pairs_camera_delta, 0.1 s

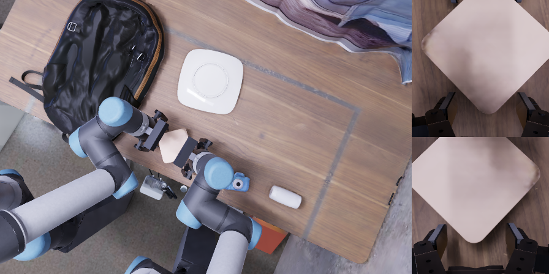R -49 58 1200, -30 -13 95, 51 -86 4, 58. L -153 -2 1204, 30 23 93, -51 86 -5, 58. Camera 1252, 0 -5 -100

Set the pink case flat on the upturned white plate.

R: position x=-2 y=+2 z=+21 rotation rx=-0.2 ry=-0.1 rz=-0.1 grip=+1 | L: position x=-1 y=+2 z=+22 rotation rx=+0.1 ry=-0.1 rz=+0.1 grip=+1
